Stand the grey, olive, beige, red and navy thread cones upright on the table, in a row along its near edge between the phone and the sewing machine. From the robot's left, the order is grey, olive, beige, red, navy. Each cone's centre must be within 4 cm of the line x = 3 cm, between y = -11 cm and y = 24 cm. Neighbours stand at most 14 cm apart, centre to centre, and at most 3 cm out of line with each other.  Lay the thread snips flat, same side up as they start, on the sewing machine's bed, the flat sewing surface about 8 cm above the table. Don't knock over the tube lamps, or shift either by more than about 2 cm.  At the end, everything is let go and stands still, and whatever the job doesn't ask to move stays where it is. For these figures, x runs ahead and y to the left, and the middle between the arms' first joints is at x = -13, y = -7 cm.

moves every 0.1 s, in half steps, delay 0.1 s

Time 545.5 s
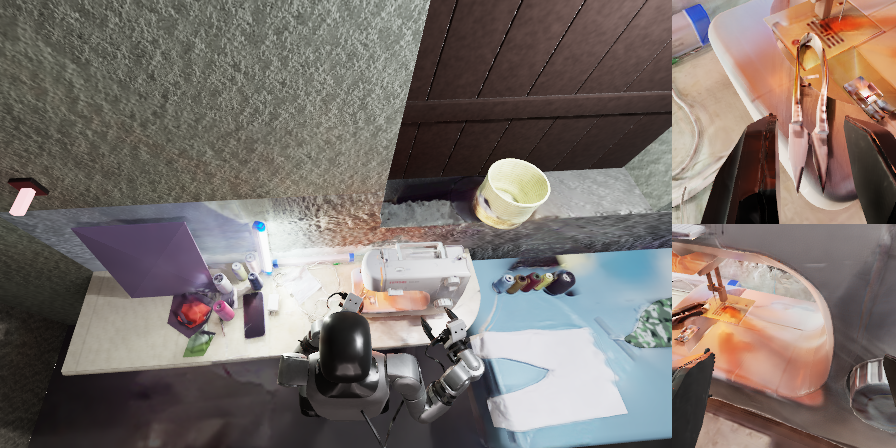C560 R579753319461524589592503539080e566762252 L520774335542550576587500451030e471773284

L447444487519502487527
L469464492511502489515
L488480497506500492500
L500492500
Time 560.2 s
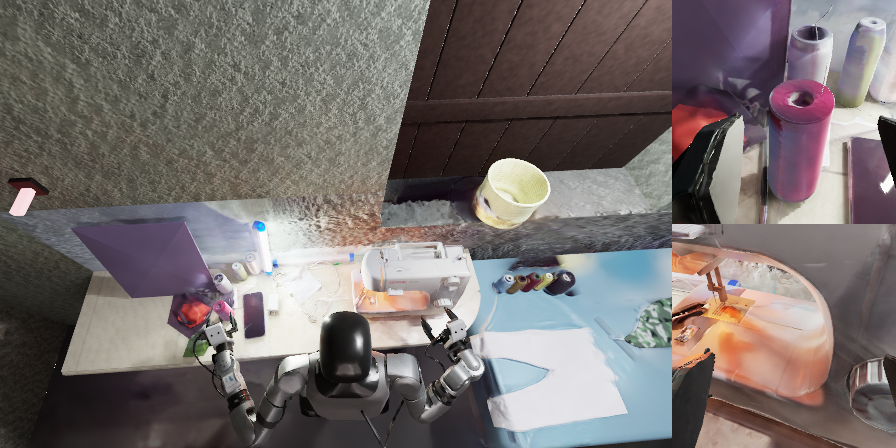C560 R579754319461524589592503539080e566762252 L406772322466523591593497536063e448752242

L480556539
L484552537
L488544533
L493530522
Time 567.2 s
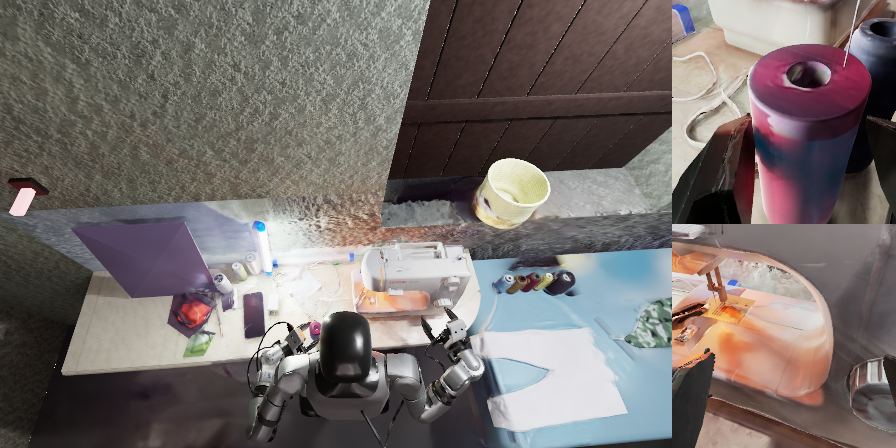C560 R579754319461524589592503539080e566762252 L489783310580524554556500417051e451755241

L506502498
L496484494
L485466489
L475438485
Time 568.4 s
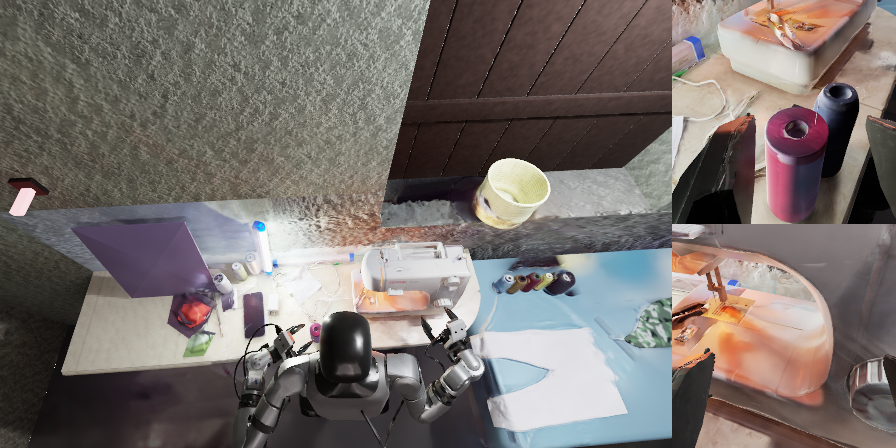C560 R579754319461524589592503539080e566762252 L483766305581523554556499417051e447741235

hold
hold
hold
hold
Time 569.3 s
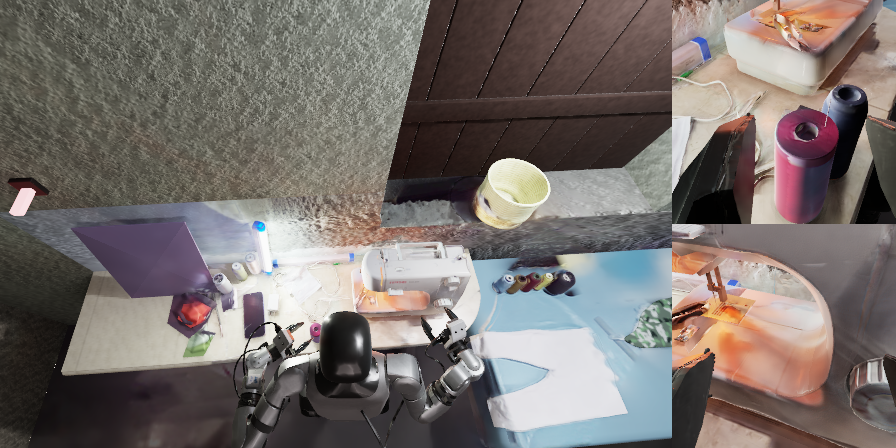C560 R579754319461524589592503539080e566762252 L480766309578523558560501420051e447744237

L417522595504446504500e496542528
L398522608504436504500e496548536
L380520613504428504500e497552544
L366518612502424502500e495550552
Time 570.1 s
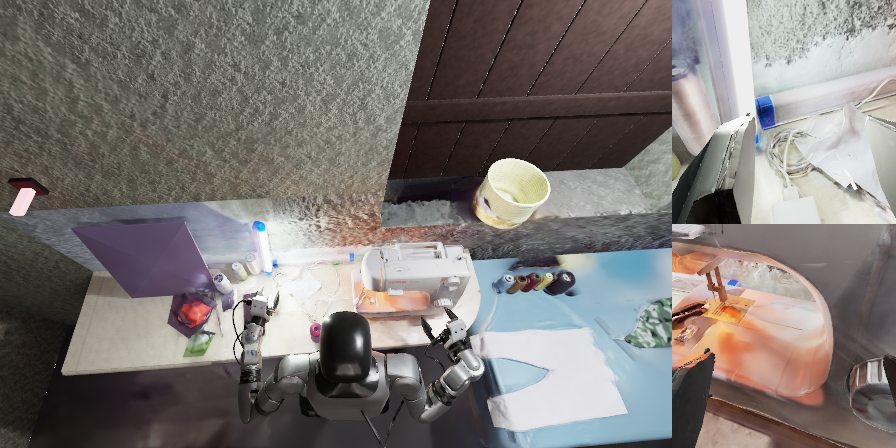C560 R579754319461524589592503539080e566762252 L441770346509519598599504490051e445759255

L373508551496430494500e502526568
L388508539494436492500e502520564
L407506527494444492500e503514558
L427506518494454494500e503510550
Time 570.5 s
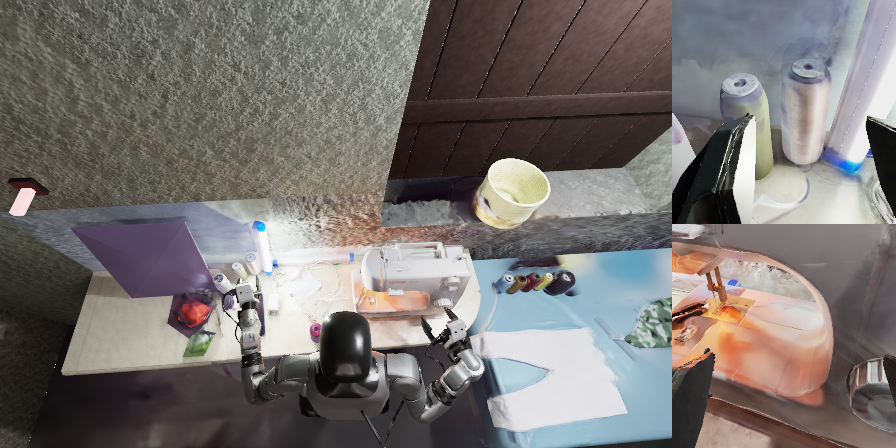C560 R579754319461524589592503539080e566762252 L422771355473522594596500528051e445764266

L447504511494466496500e504506538
L464500506496478498500e502504526
L480498503500490500500e501502514
L490494503
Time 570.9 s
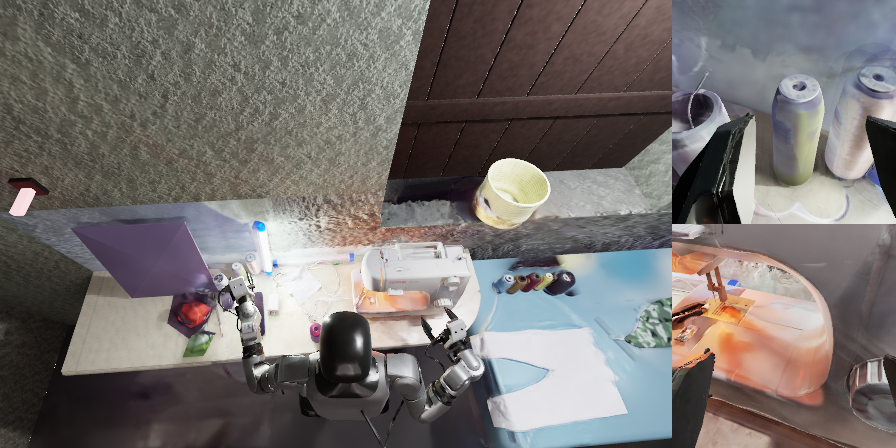C560 R579754319461524589592503539080e566762252 L416772356460526588591499542051e446765271

L494490504
L494490504
L494490504
L494488504
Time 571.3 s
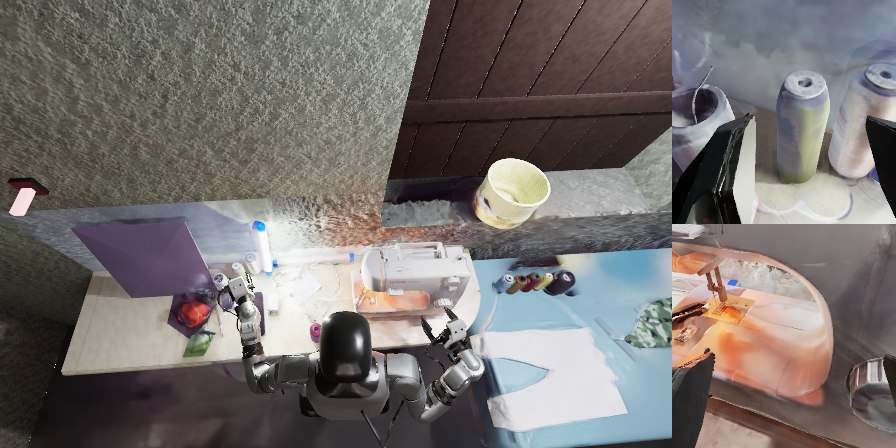C560 R579754319461524589592503539080e566762252 L416772356460526588591498542051e446765271

L496490502
L498494502
L498496502
hold
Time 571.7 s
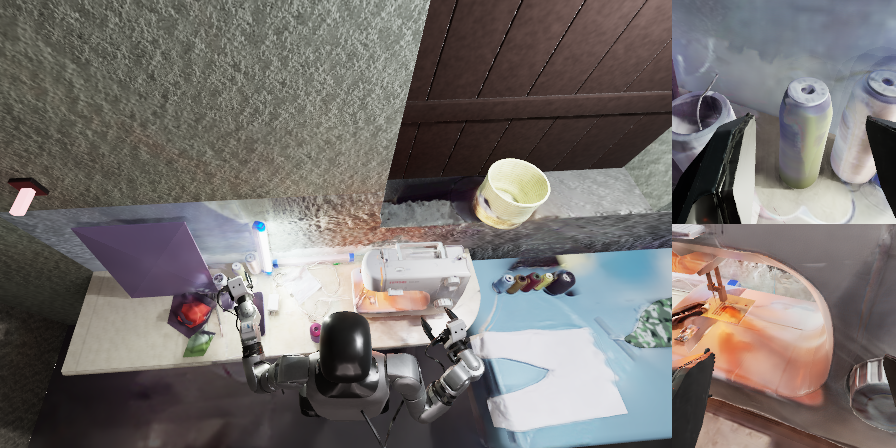C560 R579754319461524589592503539080e566762252 L415771357459525588590499543051e446765272

hold
hold
L493518514
L486536531
L480552539
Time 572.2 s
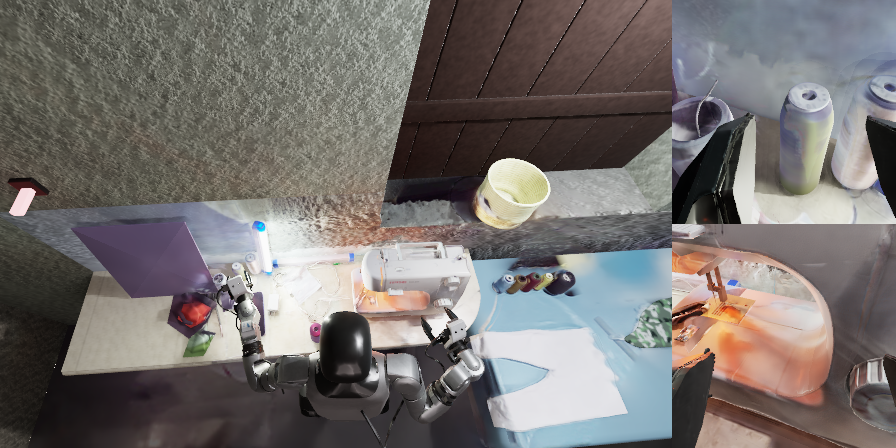C560 R579754319461524589592503539080e566762252 L414773359459524588590498543051e446765274

L480560539
L482554535
L486548533
L491532521
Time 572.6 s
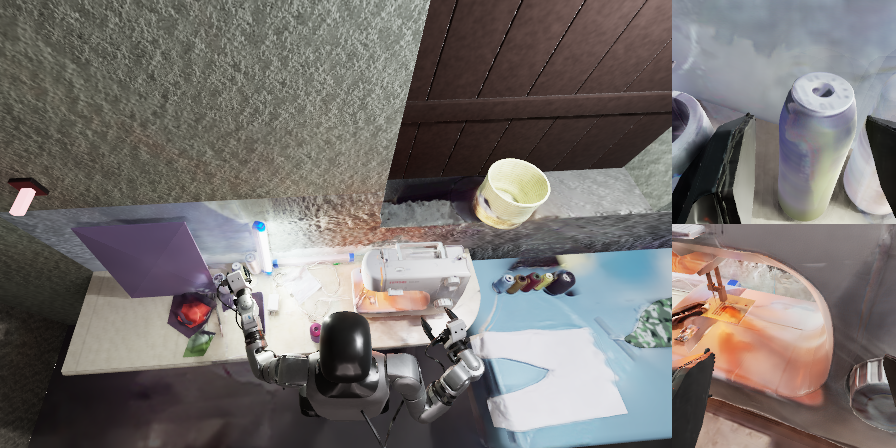C560 R579754319461524589592503539080e566762252 L410781366458524588590498543051e447765282

L495520512
L500510506498502500460
L504502506498502500460
L504500504500500500463
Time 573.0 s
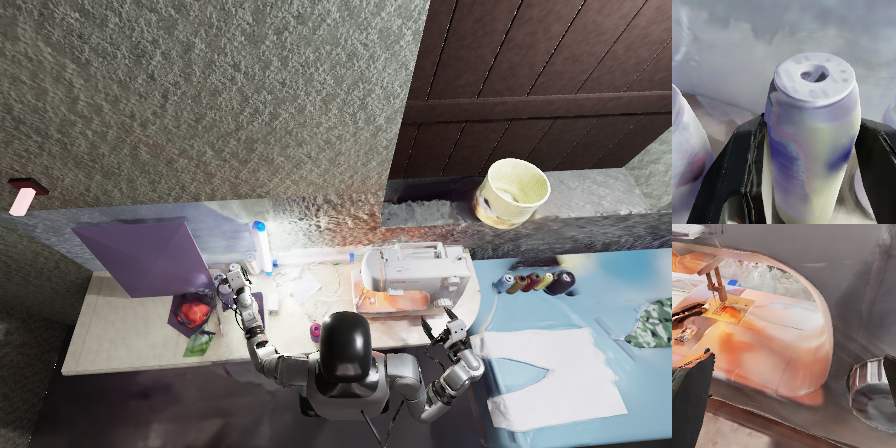C560 R579754319461524589592503539080e566762252 L409784367458525587590498543037e448765285

L504500504500502500464
L506500504500502500464
L506500504
L506476496
L507454490
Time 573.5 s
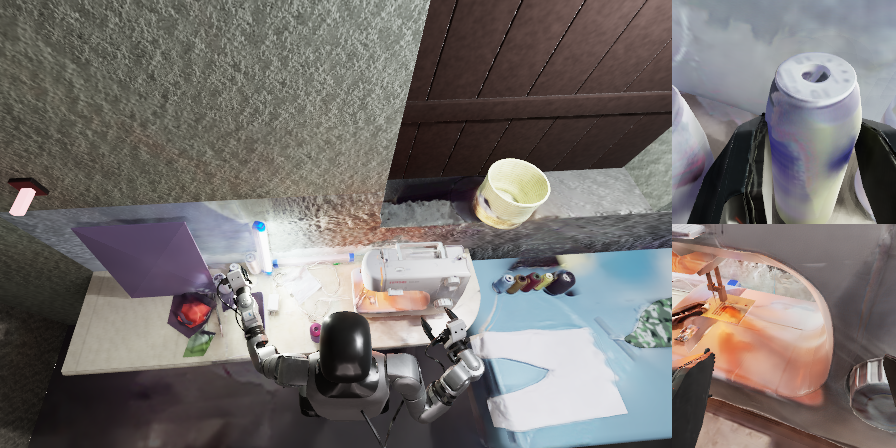C560 R579754319461524589592503539080e566762252 L410784367459526587590499543037e447764284

L507428482
L503412476
L503438484
L502466494
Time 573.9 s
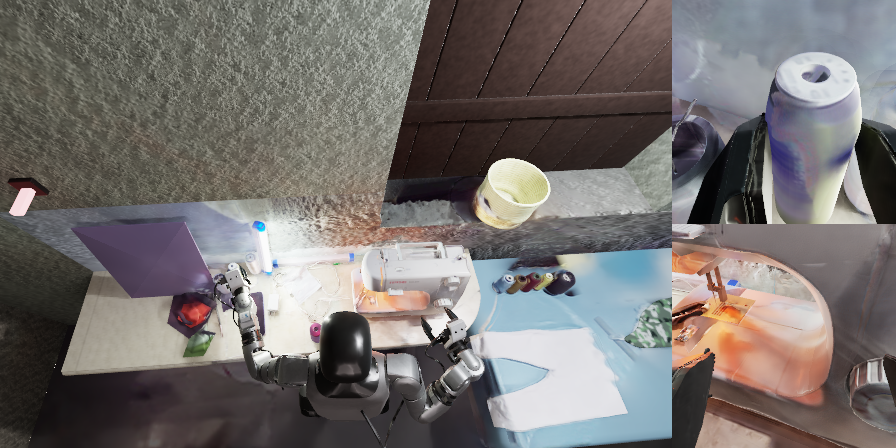C560 R579754319461524589592503539080e566762252 L411773364460526588591499542037e445764280

L496486498
L494488498
L494488498
L494488498
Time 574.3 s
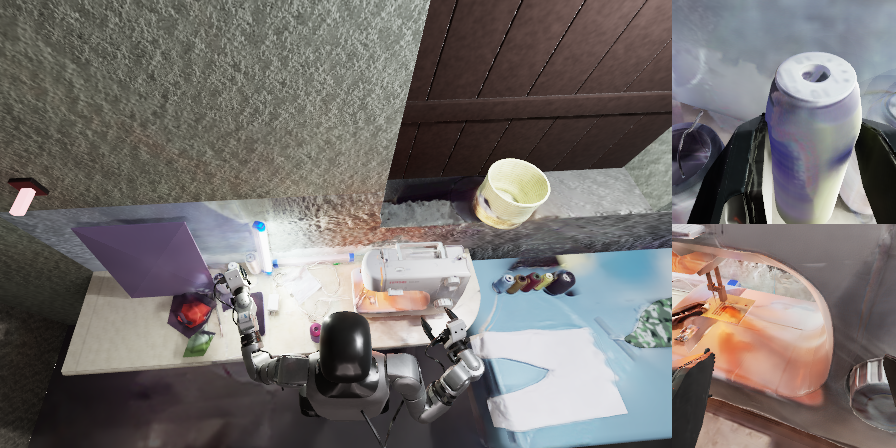C560 R579754319461524589592503539080e566762252 L411773364460526588591499542037e445763279

L496492498
L498494500
hold
hold
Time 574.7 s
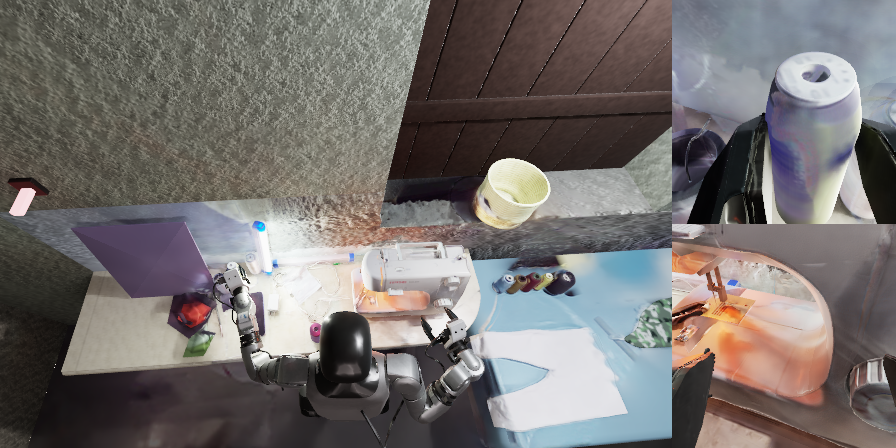C560 R579754319461524589592503539080e566762252 L411772363459525588590498543037e444763277

hold
L517500481500508500490
L536502462500518500490
L553500449500526500490
L561498448502528498490
L563496446504528498490
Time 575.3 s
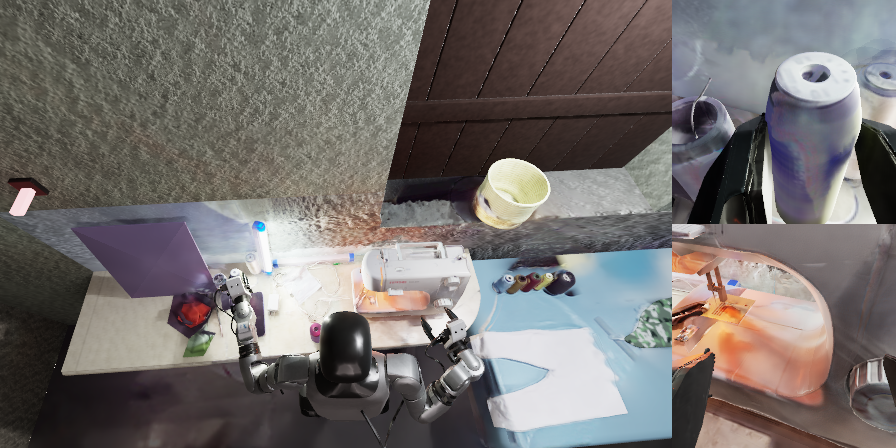C560 R579754319461524589592503539080e566762252 L417773355470527592595500531037e444763268

L561494444504528498490
L540492466504518498490
L540494466504518498490
L545500453502522498490
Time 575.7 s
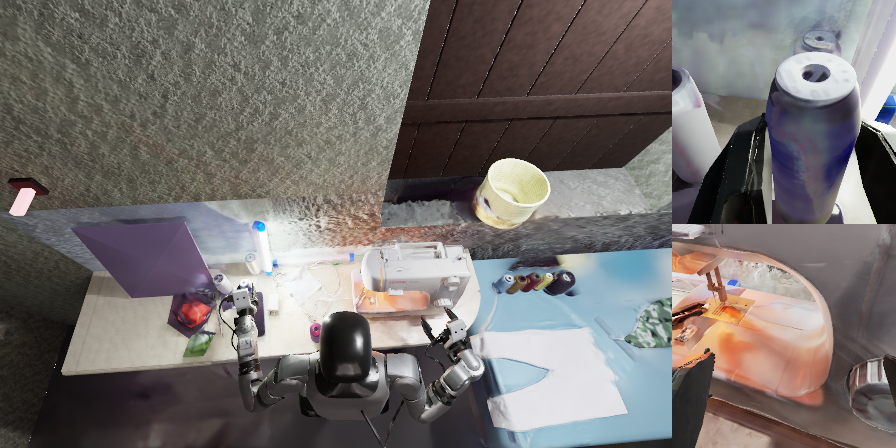C560 R579754319461524589592503539080e566762252 L426772347483525595598499518037e446761257

L538504458500518498490
L540498460504518498490
L545500451504522498490
L541504452500520500490
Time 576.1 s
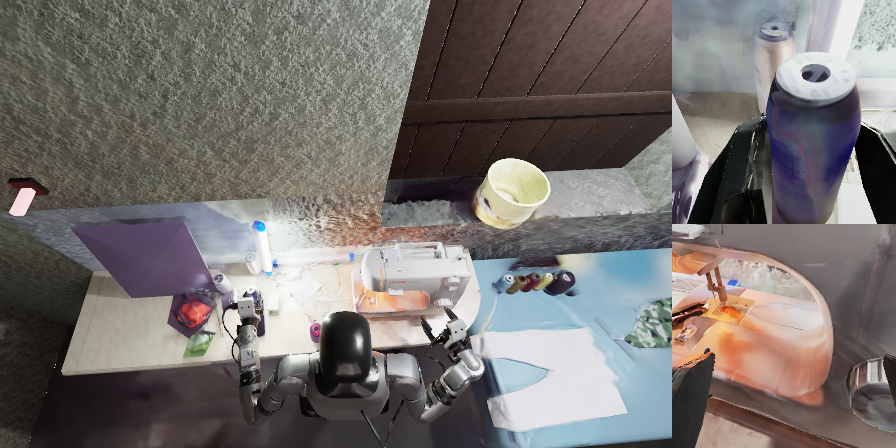C560 R579754319461524589592503539080e566762252 L434772338496525597600498504037e448759249

L541502452500520502490
L547502445502522500490
L543506445500520500490
L547504447500522500490
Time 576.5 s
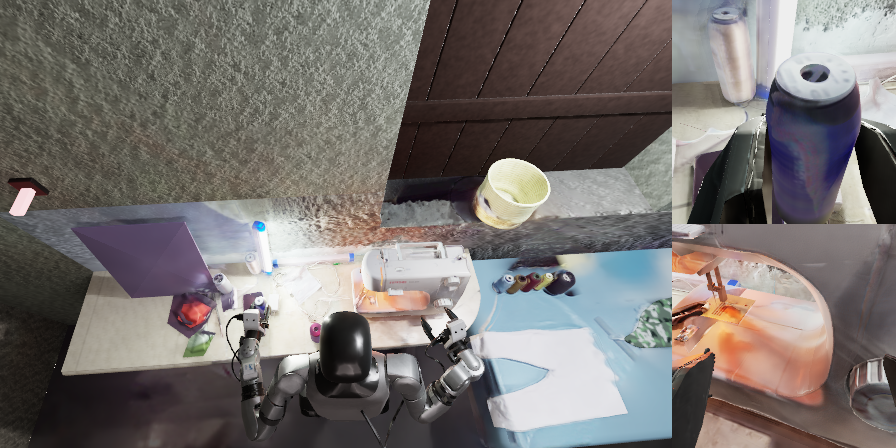C560 R579754319461524589592503539080e566762252 L442772330509524597600499491037e452755241

L555506443500526500490
L551508443498524498490
L553510441500524500490
L555512439500524498490
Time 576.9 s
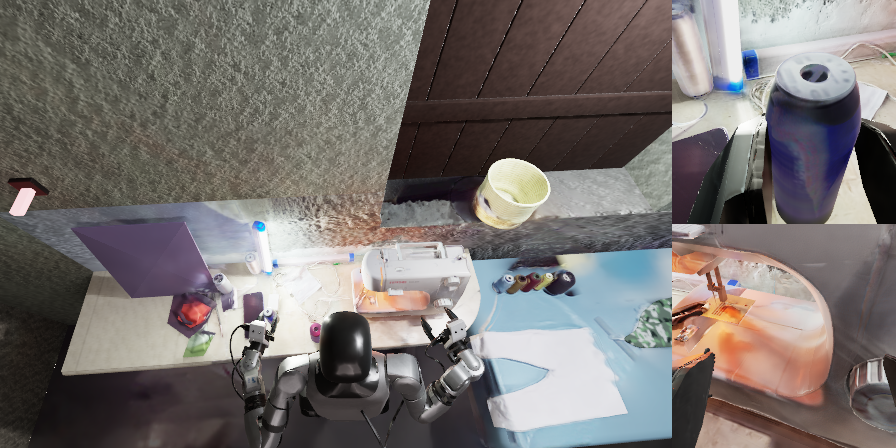C560 R579754319461524589592503539080e566762252 L451772321524523594597499476037e456751234

L545514447498520498490
L532526458496514498490
L526538462496512498490
L516548471494506498490
